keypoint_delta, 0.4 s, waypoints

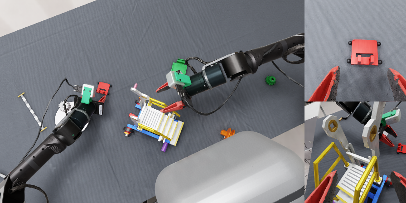R 34 684 171, -86 44 -27, -17 24 96, 65. L -220 871 230, 17 70 69, 97 -1 -24, 54. Camera 923, 0 97 23, 100 0 0

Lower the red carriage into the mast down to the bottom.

R500500500501499496499501505 L509527526499500500499500500
